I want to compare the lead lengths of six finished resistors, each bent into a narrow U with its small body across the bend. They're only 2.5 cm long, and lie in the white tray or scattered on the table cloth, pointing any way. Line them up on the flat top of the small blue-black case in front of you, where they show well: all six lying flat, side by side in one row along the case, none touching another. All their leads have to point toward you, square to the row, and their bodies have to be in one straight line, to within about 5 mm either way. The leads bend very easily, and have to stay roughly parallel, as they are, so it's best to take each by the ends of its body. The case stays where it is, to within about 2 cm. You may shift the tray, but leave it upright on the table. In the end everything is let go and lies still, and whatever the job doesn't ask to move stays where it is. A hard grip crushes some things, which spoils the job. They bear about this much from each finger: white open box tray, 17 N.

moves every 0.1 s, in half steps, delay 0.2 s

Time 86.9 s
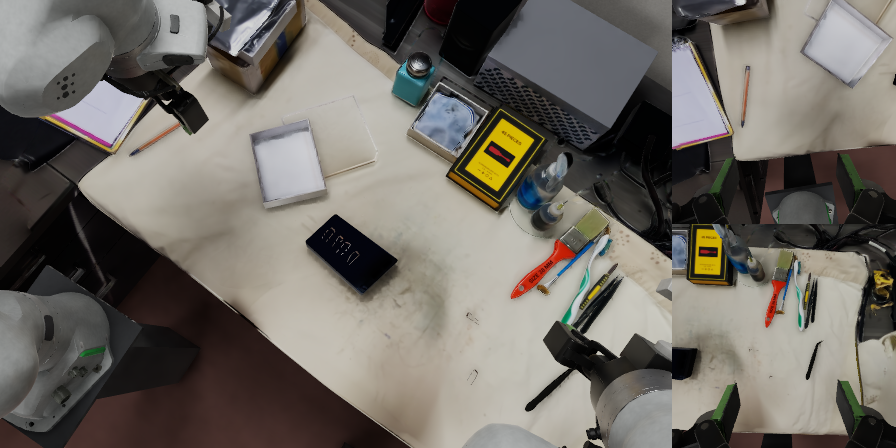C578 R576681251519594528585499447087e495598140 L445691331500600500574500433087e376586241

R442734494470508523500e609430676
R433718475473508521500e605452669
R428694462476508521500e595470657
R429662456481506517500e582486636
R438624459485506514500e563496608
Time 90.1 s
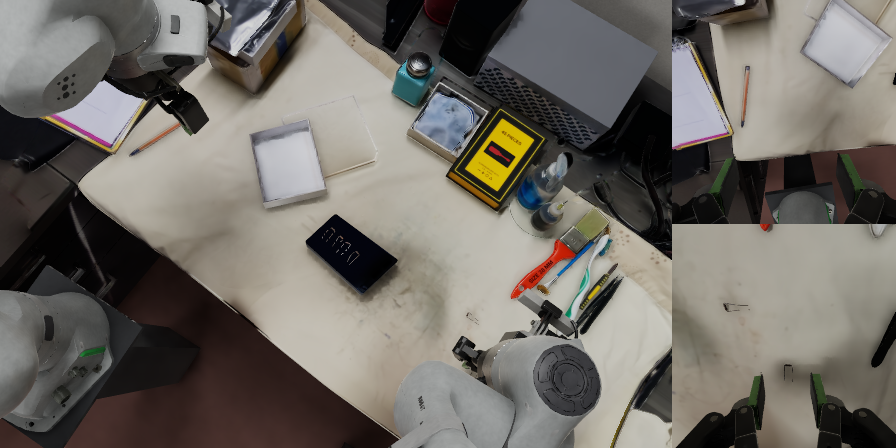C578 R558739242501600500582500442037e521584183 L445691331500600500574500433087e376586241

R500530497
R502540499
R501548502
R502550503
R504546505
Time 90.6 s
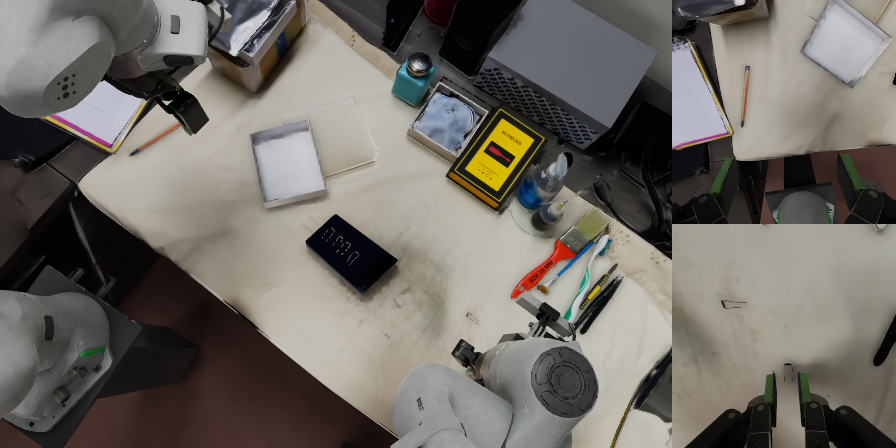C578 R558741241500600500582500442023e521584184 L445691331500600500574500433087e376586241

R505538506
R506528508
R507522510
R509518511
R510518513
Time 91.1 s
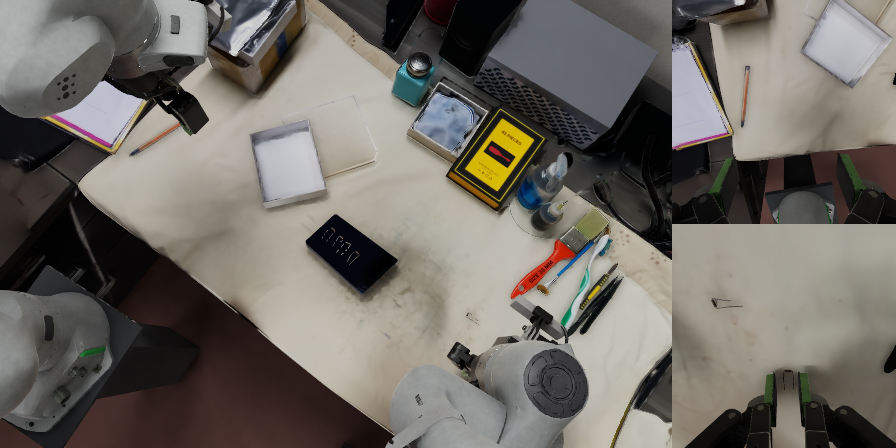C578 R557746240500600499582500442023e525585189 L445691331500600500574500433087e376586241

R509518511
R509520511
R509522511
R509524511
R509524511
R509526511
R509526511
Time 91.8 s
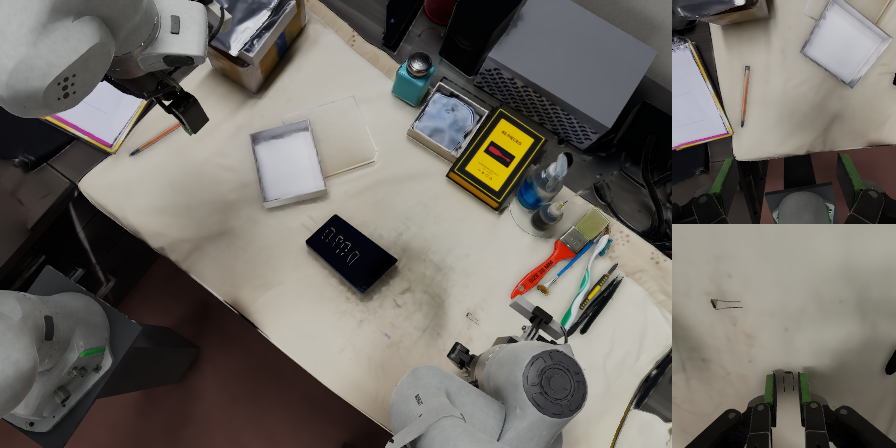C578 R557746241500600500582500442023e526585190 L445691331500600500574500433087e376586241

R509524511
R509522511
R510518513
R510518513
R509516511
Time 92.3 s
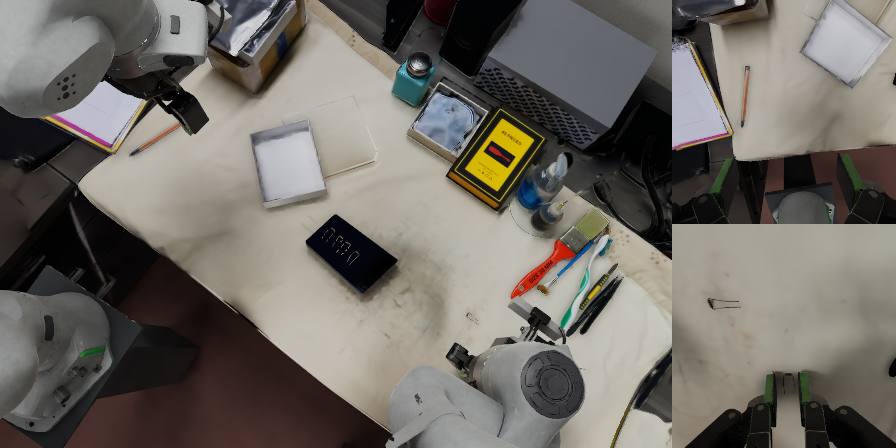C578 R557747240500600500582500442023e527586192 L445691331500600500574500433087e376586241

R506514505
R503512500
R502506499
R502506499
R502504499
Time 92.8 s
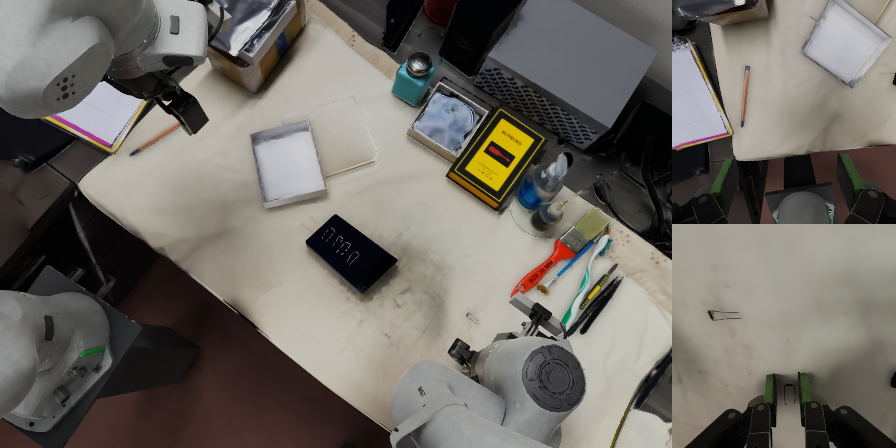C578 R558749242500600500582500443023e528586195 L445691331500600500574500433087e376586241

hold
R502504499500500500482
R502504499500500500482
R502504499500500500483
R504504495
R504504495
R504504495
